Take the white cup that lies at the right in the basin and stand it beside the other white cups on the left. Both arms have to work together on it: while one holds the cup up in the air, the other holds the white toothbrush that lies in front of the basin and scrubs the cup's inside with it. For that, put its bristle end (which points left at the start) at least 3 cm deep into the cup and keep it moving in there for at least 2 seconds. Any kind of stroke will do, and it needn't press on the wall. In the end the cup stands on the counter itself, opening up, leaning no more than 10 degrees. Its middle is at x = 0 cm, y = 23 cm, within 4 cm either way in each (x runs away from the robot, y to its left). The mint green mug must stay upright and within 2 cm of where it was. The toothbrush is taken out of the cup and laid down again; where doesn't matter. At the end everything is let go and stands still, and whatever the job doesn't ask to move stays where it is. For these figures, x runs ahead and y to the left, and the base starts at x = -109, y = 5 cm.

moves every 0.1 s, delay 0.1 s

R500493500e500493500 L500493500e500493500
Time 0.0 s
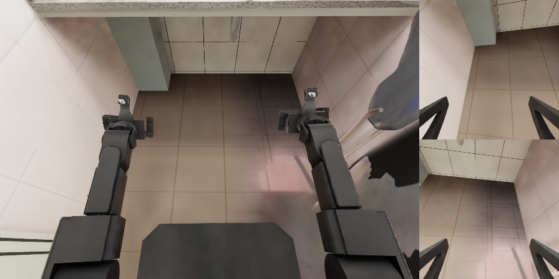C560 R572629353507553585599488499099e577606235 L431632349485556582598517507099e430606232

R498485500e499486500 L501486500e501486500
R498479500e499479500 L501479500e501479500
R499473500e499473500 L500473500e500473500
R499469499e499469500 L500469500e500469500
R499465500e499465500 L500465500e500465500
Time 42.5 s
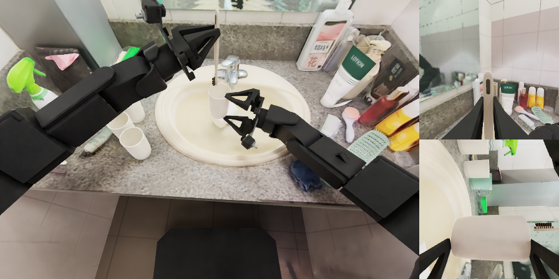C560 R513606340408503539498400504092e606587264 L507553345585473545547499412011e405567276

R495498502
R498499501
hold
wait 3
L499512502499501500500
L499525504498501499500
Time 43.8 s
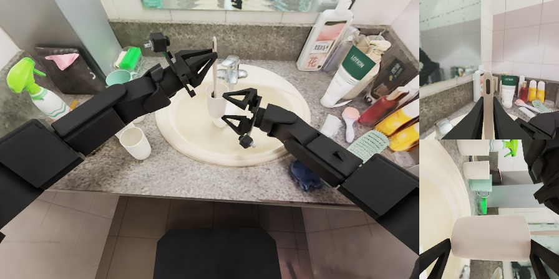C560 R512606340408503538498400503092e605587265 L506568346585472545546498411011e408572274

L504531503e511510499
L500523505e507506499
L493504504
L489491502
L492480496
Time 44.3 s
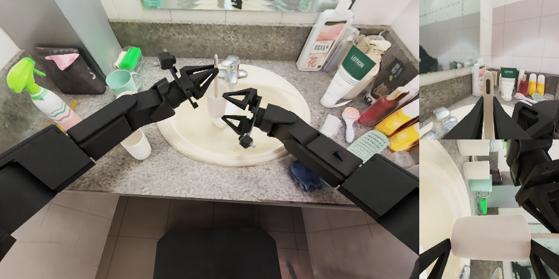C560 R512606340408503538498400503092e605587265 L507577347586475545546496411011e410574274

L494474491
L502474489
L507479489
L509491494
L509499498
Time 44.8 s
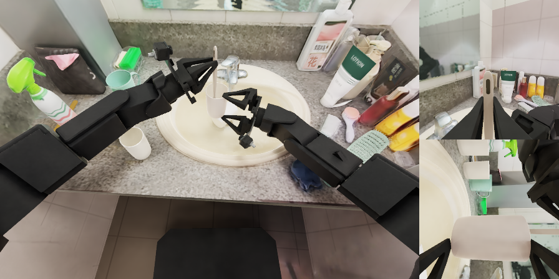C560 R512606340408503538498400503092e605587265 L507571345586475545546497411011e409574273

L507510503
L505518507
L497521509
L493518507
L492504502
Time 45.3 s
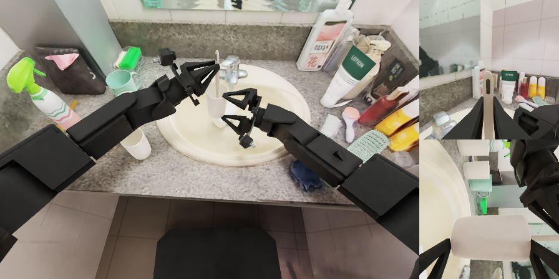C560 R512606340408503538498400503092e605587265 L507576347585472545546496411011e411575274

L491496498
L494484492
L495476489
L503474488
L507479489e499502495
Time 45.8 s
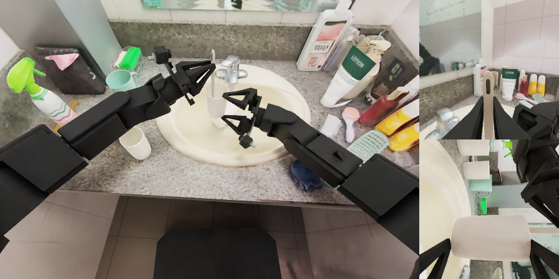C560 R512606340408503538498400503092e605587265 L506572346585475545546497411011e409574273

L508491494e504505498
L509499498
L509509503
L504518507
L496521510
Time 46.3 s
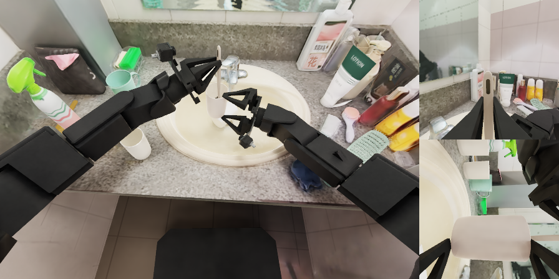C560 R512606340408503538498400503092e605587265 L508572346585472545546497411011e411575273

L494517508
L493504502
L493496498
L497484493
L499476491
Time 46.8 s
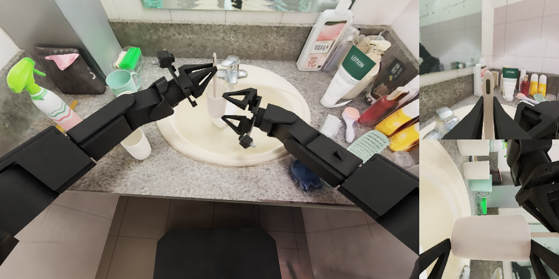C560 R512606340408503538498400503092e605587265 L506577347585475546546496412011e411575273

L503462493
L504454497
L501448499503500499500
L498444499504500499500
L498449497504501499500
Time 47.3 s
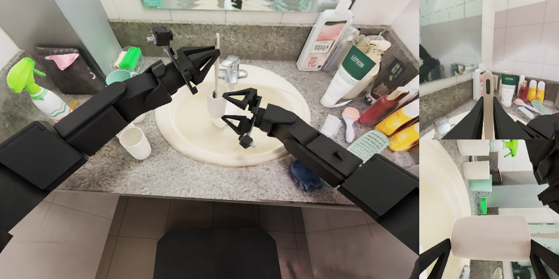C560 R512606340408503538498400503092e605587265 L508561347585476547547495412011e409573274

L498454497503501499500e497492505
L499470497e499496502
L500481496503501498500
L501491496
L501492497
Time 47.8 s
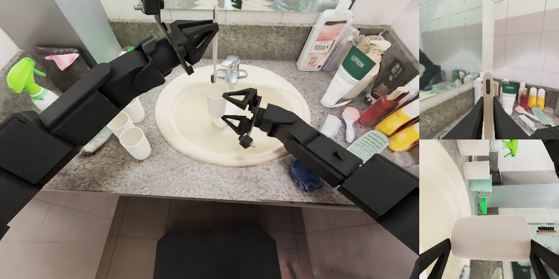C560 R512606340408503538498400503092e605587265 L506551347585475547547496412011e408571275

L501492497
L501492497
L501493497
L502495497
L501498499
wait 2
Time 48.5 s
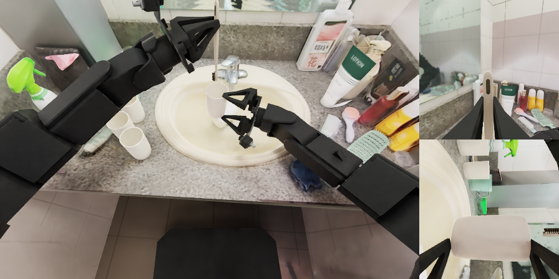C560 R512606340408503538498400503092e605587265 L507549346585474545546497411011e406569275

hold
L499499485498502506500
L498499470497503512500
L497496463500504512500
L500504462498505512500
L503513462496506515500
L501511471498504511500
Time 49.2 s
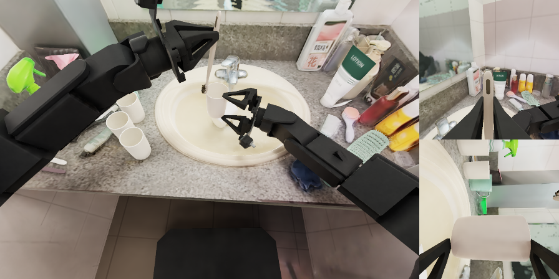C560 R512606340408503538498400503092e605587265 L507551332591497541541502409011e400565271

L500516476498504511500
L502526475497504515500
L501523481497503512500e495498494
L501522482498503511500
L502530482497503514500
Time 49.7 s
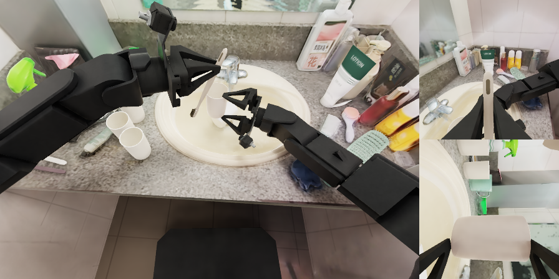C560 R512606340408503538498400503092e605587265 L508559322592517535535506406011e396562269

L502529482497503512500
L501529482497504512500
L500534481497504515500
L500529484498503513500
L501527482497503512500
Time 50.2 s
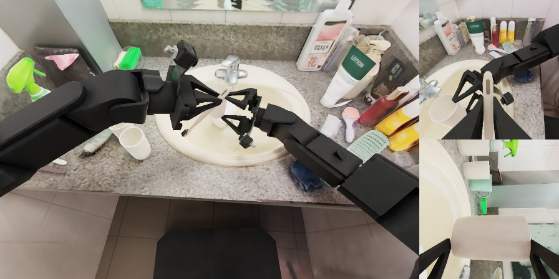C560 R512606340408503538498400503092e605587265 L509574314587540528527507404011e396562270

L501531481497504514500
L503526483498504511500
L503525484498503512500
L504528481498504514500
L507522482498505510500e511510504
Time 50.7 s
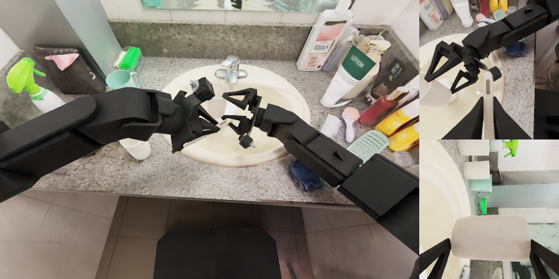C560 R512606340408503538498400503092e605587265 L508589305576562520520508402011e398563271

L506523483498504511500e512511504
L504529482498504514500
L505527480496504511500
L505528481496504511500
L503533481497504514500
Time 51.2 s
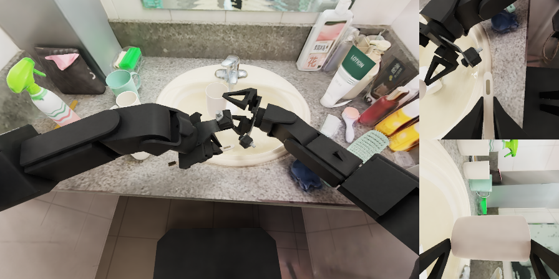C560 R512606340408503538498400503092e605587265 L509599298562577513512507401011e404566275

L505529483497503511500
L504531486496503511500
L500538487496503515500
L501534490496502513500
L503530492497502511500
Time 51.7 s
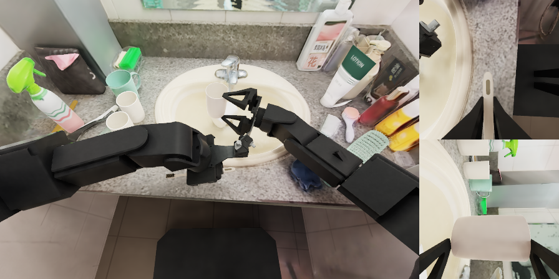C560 R512606340408503538498400503092e605587265 L511613290545589505503504400011e411570278

L500531494498502511500
L501529494497501510500
L500521497498500507500
L500518497499501505500
L498519497499500505500
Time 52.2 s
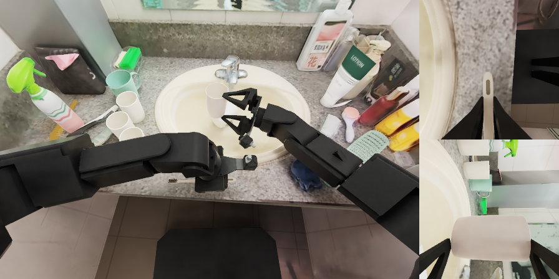C560 R512606340408503538498400503092e605587265 L511621289534594502500502400011e417573281

L499519497498500505500
L500517497498500505500e508500505
L500515497499500504500e507498506
L499510500500501503500
L499508503
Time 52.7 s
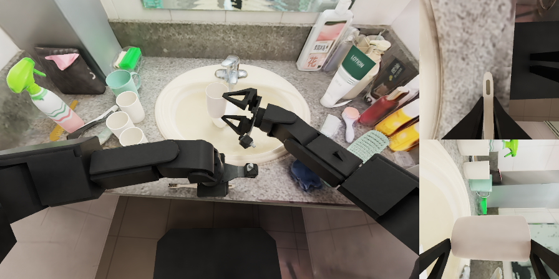C560 R512606340408503538498400503092e605587265 L511627287529596499499500400011e419574282

L499510503
L499511501
L499509501
L500507500
L500506500
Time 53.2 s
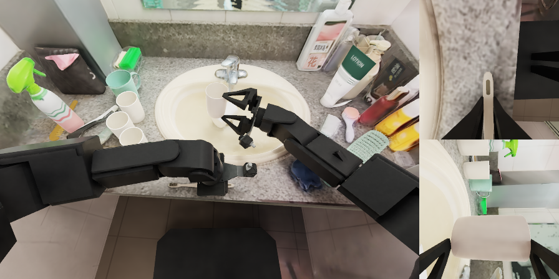C560 R512606340408503538498400503092e605587265 L511628287529596499499499400011e419573282

L500506500
L499504499
L499502499
L500501498
hold
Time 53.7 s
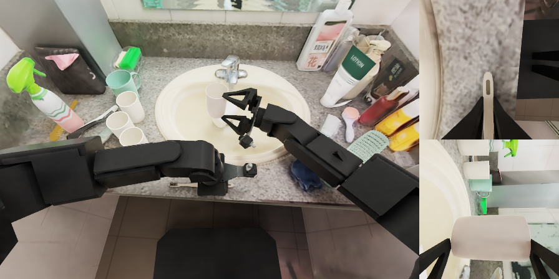C560 R512606340408503538498400503092e605587265 L511630288528596500499500400011e420574282

hold
hold
hold
L500500500500500500526
L500500500500500500526
L500499500500500500516
